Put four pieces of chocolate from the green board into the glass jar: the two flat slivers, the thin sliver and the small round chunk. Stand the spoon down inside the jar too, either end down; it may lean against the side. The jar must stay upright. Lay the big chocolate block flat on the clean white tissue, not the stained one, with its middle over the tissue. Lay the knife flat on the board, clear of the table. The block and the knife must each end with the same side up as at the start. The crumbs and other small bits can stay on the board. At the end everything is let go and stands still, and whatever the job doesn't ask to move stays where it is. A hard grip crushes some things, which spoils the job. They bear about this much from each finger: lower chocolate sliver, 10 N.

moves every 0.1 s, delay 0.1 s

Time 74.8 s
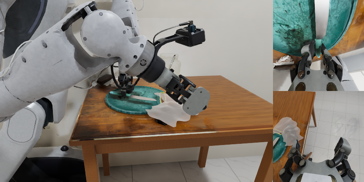C522 R536549346578559521526500403121e417547335 L488586433497599490472489404017e476463490

hold
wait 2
L500510500
L500520500
L498518501
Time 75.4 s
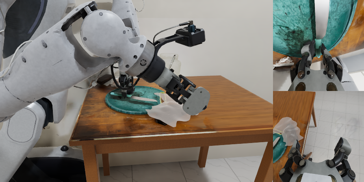C522 R536549346578559521526500403121e417547335 L489588433498599489472489405017e476464489

L499511501
L500505500
L500502500
hold
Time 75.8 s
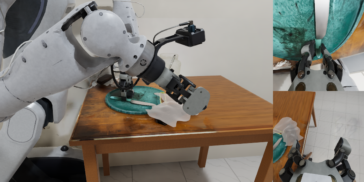C522 R536549346578559521526500403121e417547335 L488592433497599490472489405017e476468488

hold
L500501501500501500524
L500501501500501500524
L500500501500500500518
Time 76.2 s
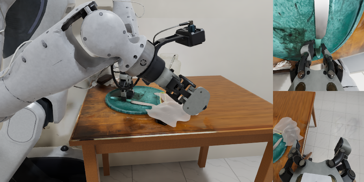C522 R536549346578559521526500403121e417547335 L489592433497599490472489405029e476468488

hold
hold
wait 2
L500482500
L500463500
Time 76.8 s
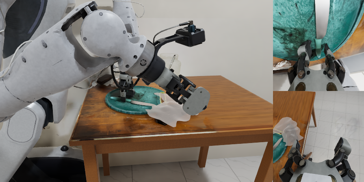C522 R536549346578559521526500403121e417547335 L488591433497599490472489405039e476466489

L502453498
L502453499
L501453499
L502453499
